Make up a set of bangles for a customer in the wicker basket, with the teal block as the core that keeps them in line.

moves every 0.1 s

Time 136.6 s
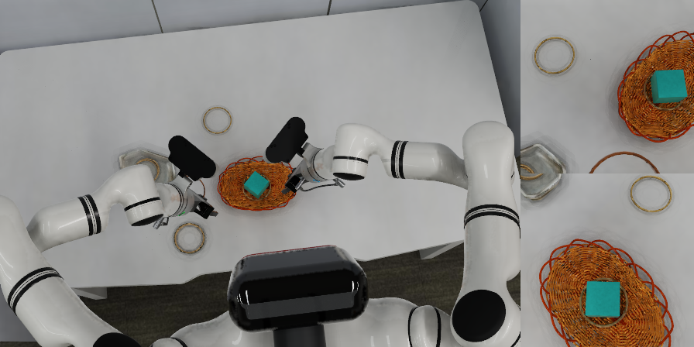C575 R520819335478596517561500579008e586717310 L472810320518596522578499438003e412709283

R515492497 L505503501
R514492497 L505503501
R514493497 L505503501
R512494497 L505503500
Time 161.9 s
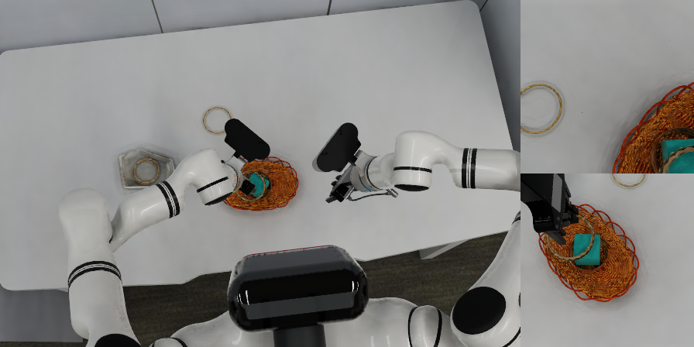C575 R541805327478596517561500579008e608706303 L491825336511595528578509438005e438729289

L505502504
L504502504501500501495
L505502503
L505502503
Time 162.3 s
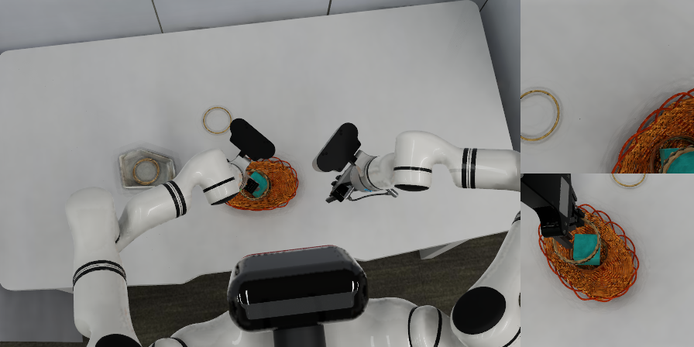C575 R541805327478596517561500579008e608706303 L493826337510595529578511438005e440729290

L503502504501501501495
L503501503
L503500502
L502501502
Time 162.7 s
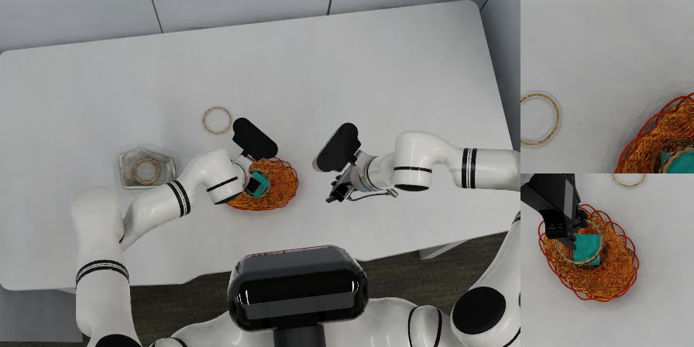C575 R541805327478596517561500579008e608706303 L493826338509595529577512438005e442729290

L502502503
L502502503500500501495
L502501502
L503501501
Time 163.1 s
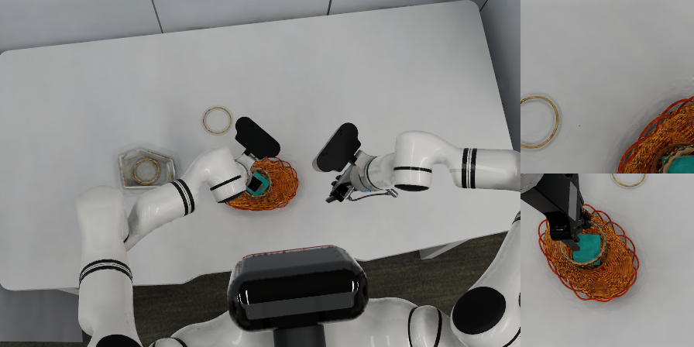C575 R541805327478596517561500579008e608706303 L494827339509595529577512438005e444729290

L502501501
L502501502501500500495
L502501502
L501502502
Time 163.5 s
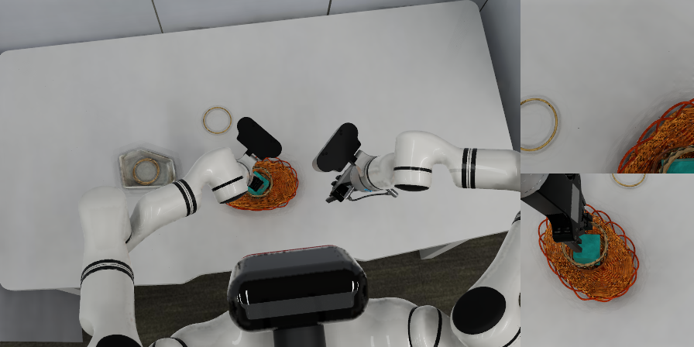C575 R541805327478596517561500579008e608706303 L495828339508595530577513438005e445730290

L500503501
L501503501
L501502501501500501495
L500502500
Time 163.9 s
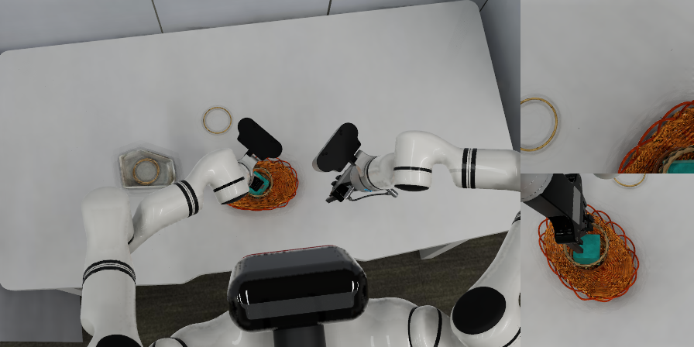C575 R541805327478596517561500579008e608706303 L495829339508595531577514438005e445730290

L501501500
hold
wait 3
L499500501
L499502501
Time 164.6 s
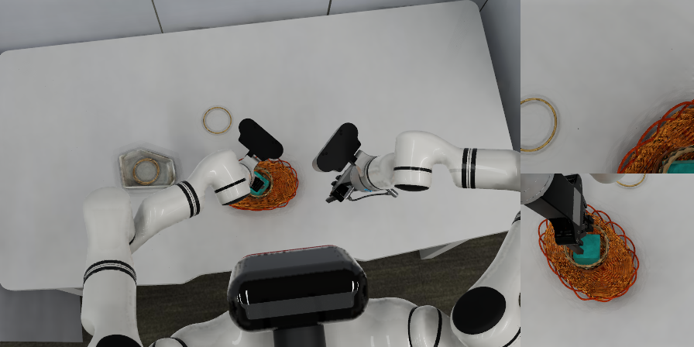C575 R541805327478596517561500579008e608706303 L495829340507595531577514438005e446730290

L500503500
L501503499
L501503499
L500503500
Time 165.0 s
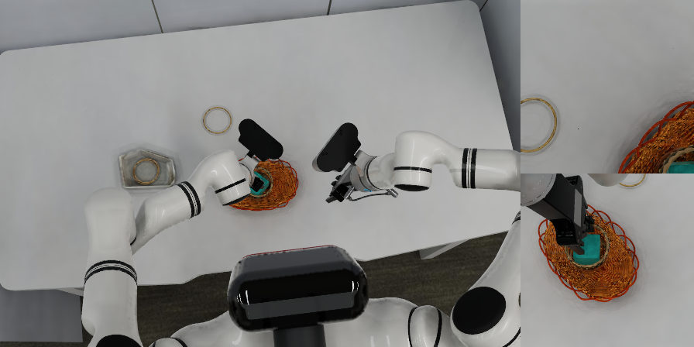C575 R541805327478596517561500579008e608706303 L495830340507595531577514438005e446731290

L500503500
L500503499
L500503499
L499503500e500496503
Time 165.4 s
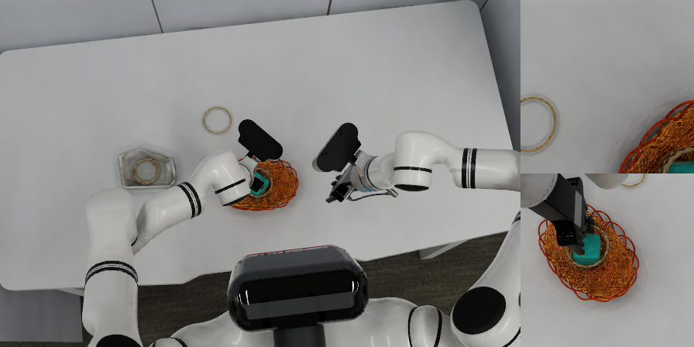C575 R541805327478596517561500579008e608706303 L495831340507595531577514438005e446731289

L499502501e500496503
L498501502
L498501501
L499502501499500499495
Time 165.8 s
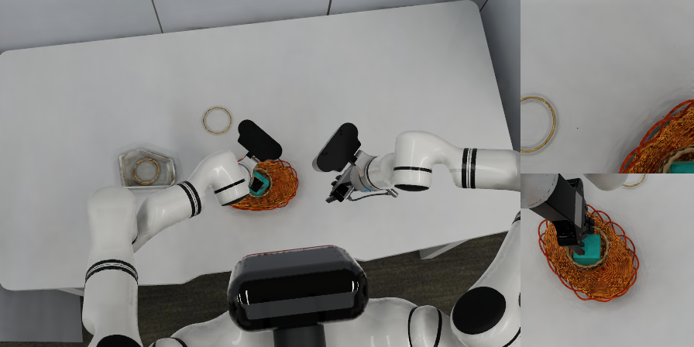C575 R541805327478596517561500579008e608706303 L494832340508595531577514438005e447730290

L499502501498500498495
L499502500498500497495
L499503500498500497495
L498503501498499497495
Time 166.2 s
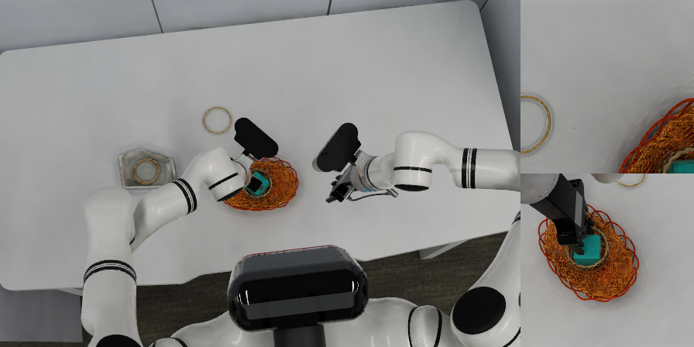C575 R541805327478596517561500579008e608706303 L494833340511595528577509437005e446730290

L499502501498499497495
L499502500498499498495
L499503500498499498495
L500502500498500498495
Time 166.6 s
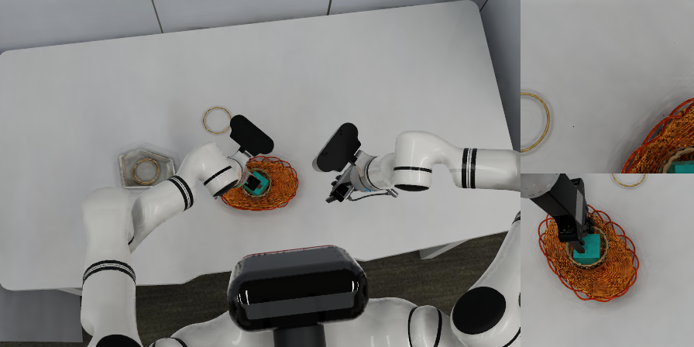C575 R541805327478596517561500579008e608706303 L494833340513596526578506437005e445730290

L501502500498500497495
L501503500499500497495
L499503500499499498495
L499503500498499498495e500497502
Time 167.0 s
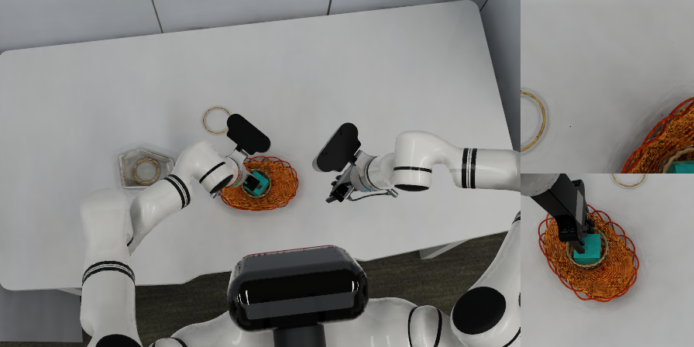C575 R541805327478596517561500579008e608706303 L494835340517596523578502437005e445731289

L500502500498500498495
L500501502
L500502501
L501502500
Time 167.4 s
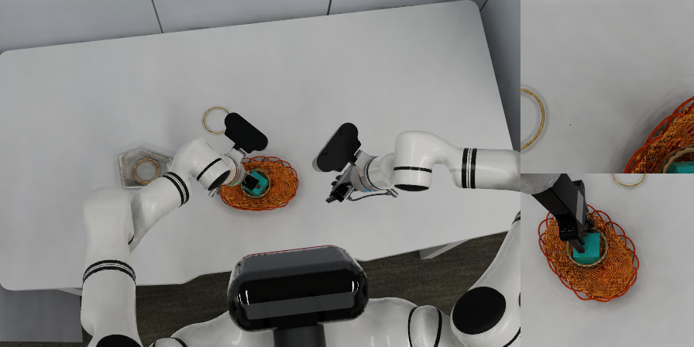C575 R541805327478596517561500579008e608706303 L494836340517596522578500437005e445730290

L502502500
L500502500
hold
hold
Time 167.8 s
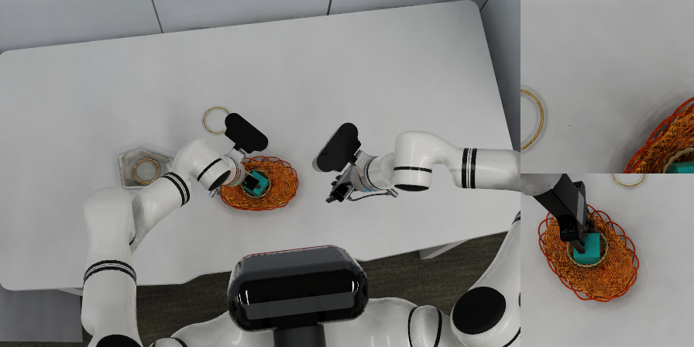C575 R541805327478596517561500579008e608706303 L494836340518596522578500437005e446731290

hold
hold
L500500500500500499514
hold
hold
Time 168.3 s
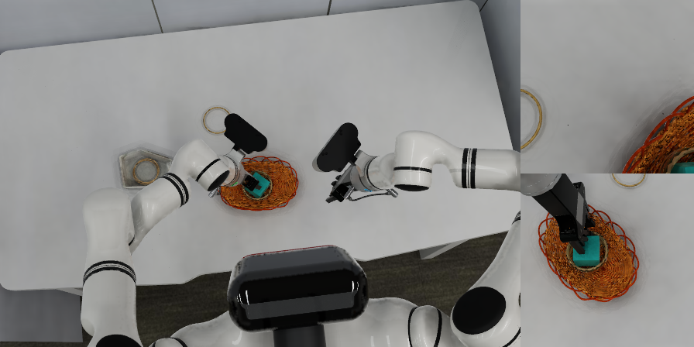C575 R541805327478596517561500579008e608706303 L494836340518596522578500437016e445731290

L499499501500500500493
L499499501500500500491
L499499501500500500493
hold
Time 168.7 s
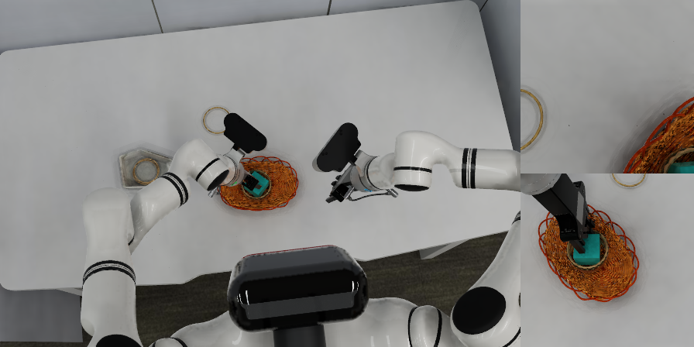C575 R541805327478596517561500579008e608706303 L494836340518596522578500437007e445731290

hold
hold
hold
L500497500
L500493500
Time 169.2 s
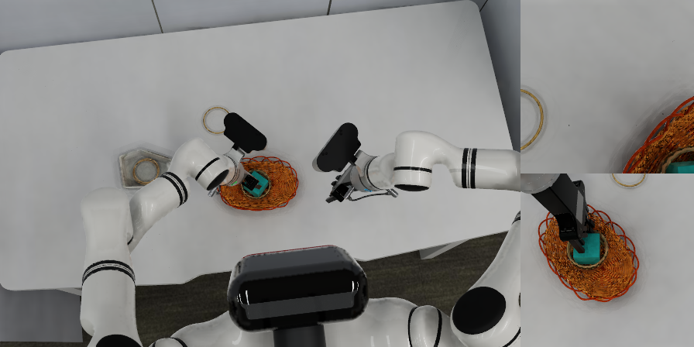C575 R541805327478596517561500579008e608706303 L494835340518596522578499437007e445730290

L500491501
L499491501
L499490501501497500500
L499489502501494500500
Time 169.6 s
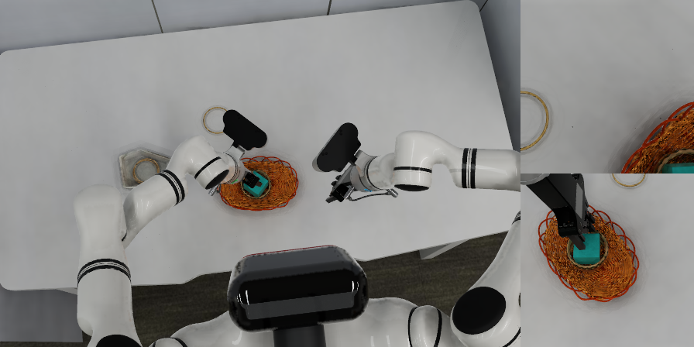C575 R541805327478596517561500579008e608706303 L494831340518596523580499440007e443728291

L495489505502489500523
L492488508502484500523
L490489510502483500515
L490490511503482500500
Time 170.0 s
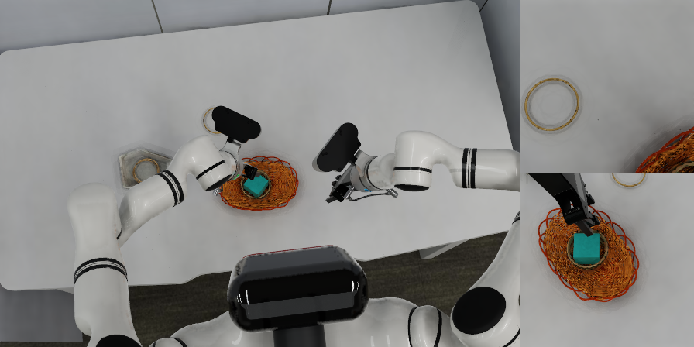C575 R541805327478596517561500579008e608706303 L492827343514595528590500457029e441727291

L490490512503482499500
L491490512503483499500
L490492510502484500500
L493493508501487500500
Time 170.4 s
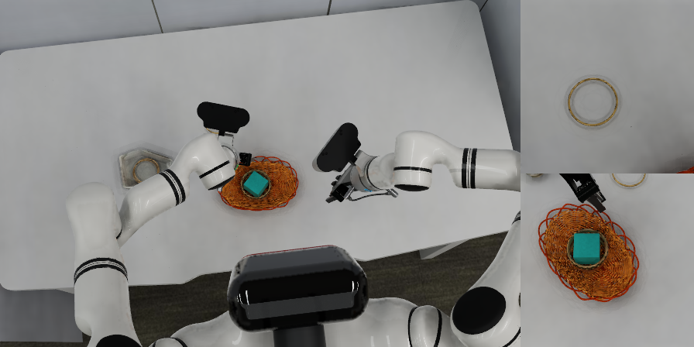C575 R541805327478596517561500579008e608706303 L487823348506594535599500484029e441727291

L498496503501494500500
L499500501
L501501499
hold
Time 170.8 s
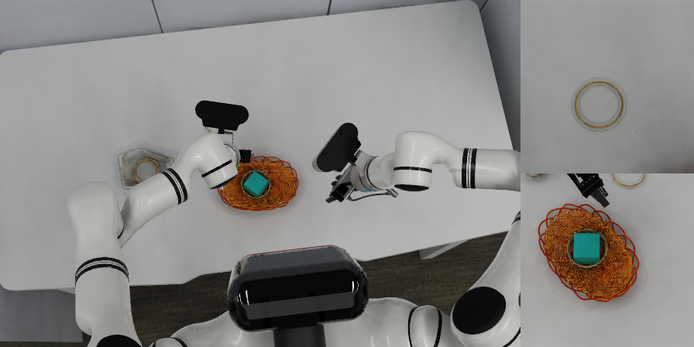C575 R541805327478596517561500579008e608706303 L487822349504593536599500487029e442727291

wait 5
L497503504502500499500
L494506509503500499500
L492507508503499500500
L493506509504500500500
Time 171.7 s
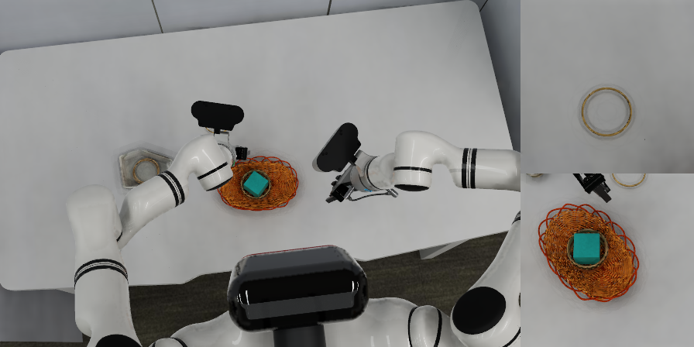C575 R541805327478596517561500579008e608706303 L485824352505592539599500487029e441728290

L495507509504500499500
L492507510504500499500
L493507510504500499500
L493507510504500500500
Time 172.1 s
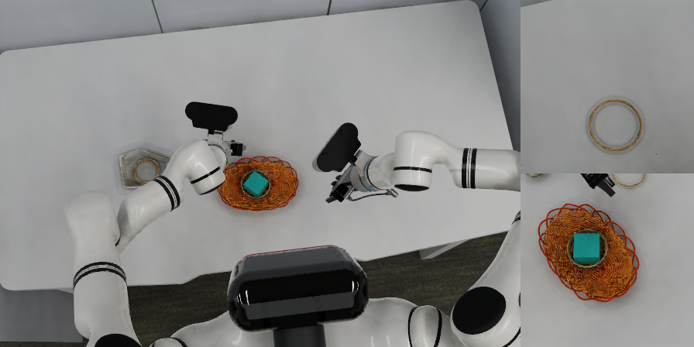C575 R541805327478596517561500579008e608706303 L483826356506589544599500487029e440730289

L493507510504500500500
L494507510504500499500
L493508510504500499500
L493508510504500499500
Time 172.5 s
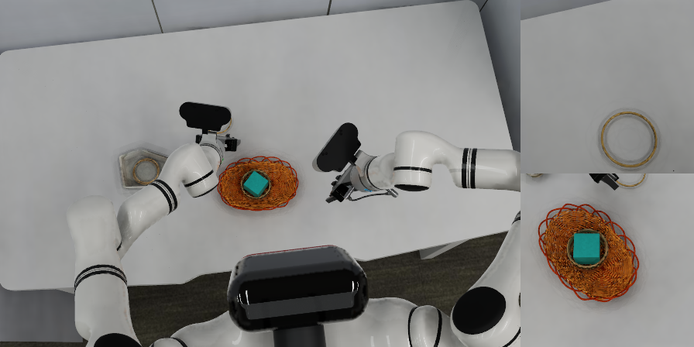C575 R541805327478596517561500579008e608706303 L480829360506587550599500487029e440732287

L493507509504500499500
L493507509504500499500
L494507509504500500500
L497505506
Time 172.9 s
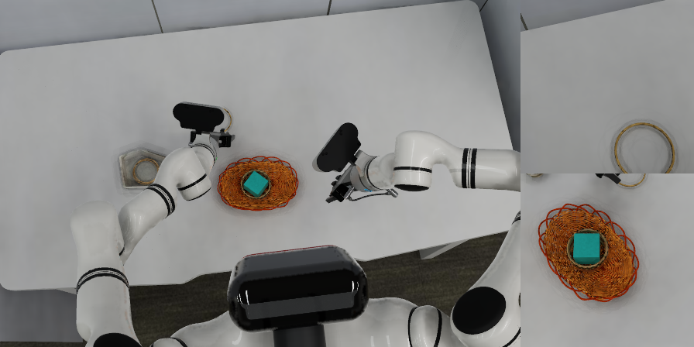C575 R541805327478596517561500579008e608706303 L477832365507583555599500487029e441735285

L498504505502500499500
L496504506503500499500
L495505506
L496505506502500500500
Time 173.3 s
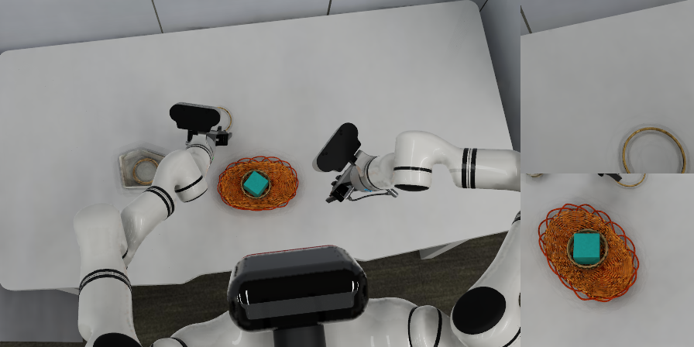C575 R541805327478596517561500579008e608706303 L475834367507582557599500488029e442736284

L499503505
L500503504502500499500
L499503505503500499500
L498503504
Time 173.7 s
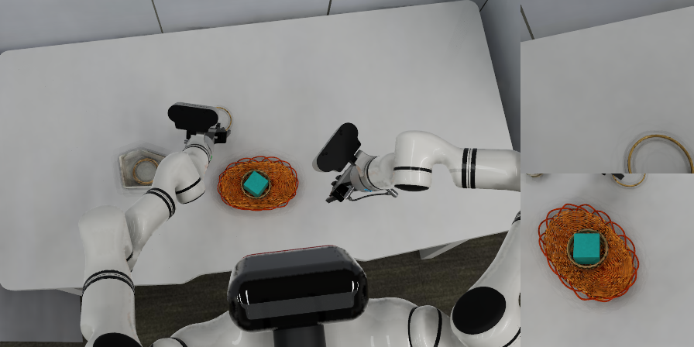C575 R541805327478596517561500579008e608706303 L474835369507580560599500488029e444737284

L498503503501500500500
L499503504502500499500
L500502504
L499502501
